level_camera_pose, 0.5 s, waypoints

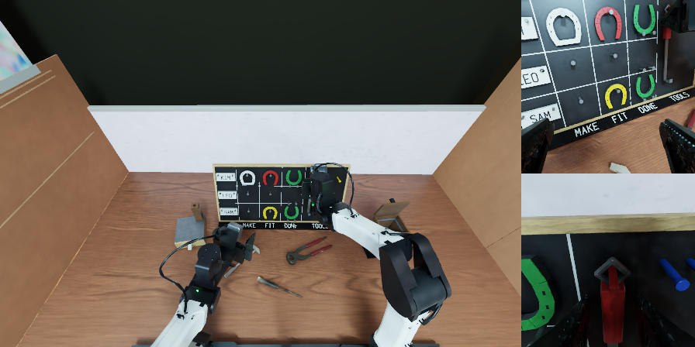R 192 630 567, 4 38 92, 100 0 -5, 36. L -76 650 361, 41 21 89, 91 0 -41, 81. Camera 849, -1 72 70, 100 2 0
R548657392504538592600500495036 L481663340541521589591500459081

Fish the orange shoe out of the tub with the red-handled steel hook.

R547657393502537593600500497036 L481663340541521589591500458082
